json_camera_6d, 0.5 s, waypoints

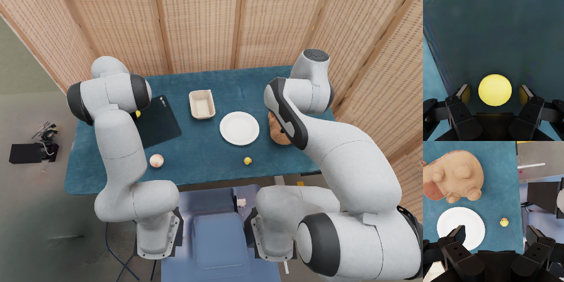R 277 -77 933, -2 48 88, -4 87 -48, 85. L -415 -156 1299, 0 48 87, 16 86 -48, 70. Camera 1086, 1 -48 -88
{"right": {"position": [0.277, -0.077, 0.933], "rotation": [0.999, 0.048, 0.002, -0.041, 0.874, -0.484], "gripper": 0.085}, "left": {"position": [-0.415, -0.156, 1.299], "rotation": [0.987, -0.138, 0.080, 0.160, 0.864, -0.478], "gripper": 0.070}}

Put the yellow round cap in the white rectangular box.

{"right": {"position": [0.277, -0.077, 0.933], "rotation": [0.999, 0.048, 0.002, -0.041, 0.874, -0.484], "gripper": 0.085}, "left": {"position": [-0.415, -0.157, 1.299], "rotation": [0.987, -0.138, 0.080, 0.160, 0.864, -0.477], "gripper": 0.030}}
